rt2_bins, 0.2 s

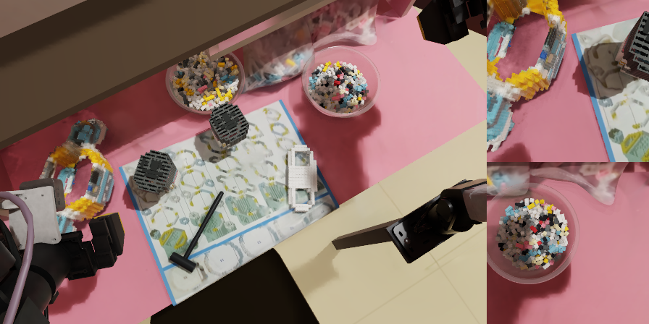R 280 -357 308, 48 1 -88, -1 -100 -1, 94. L 293 274 211, 54 -21 -81, -34 -94 2, 94. Camera 123 84 728, 25 -14 -96, -50 -87 0

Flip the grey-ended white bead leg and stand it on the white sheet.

0 128 128 128 128 128 128 0 133 114 114 125 120 110 0
